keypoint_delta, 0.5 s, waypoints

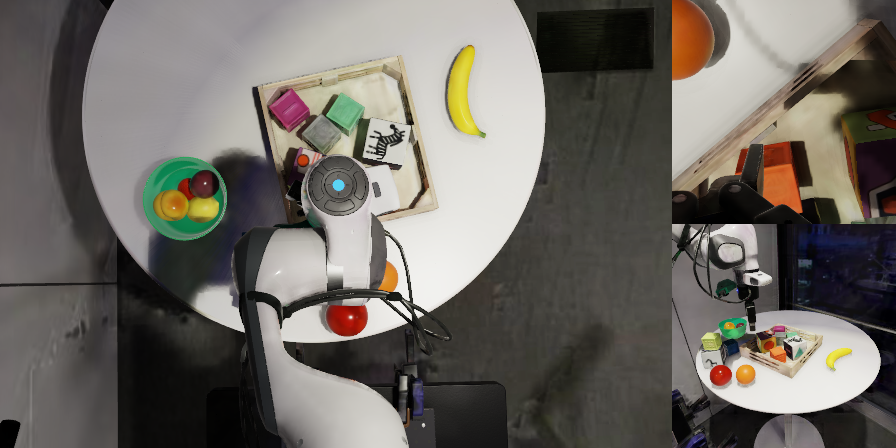R -7 1029 99, -3 100 0, -88 -3 48, 87. Camera 1200, 0 100 8, 100 0 0

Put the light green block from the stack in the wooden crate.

R397469370495496475520503526
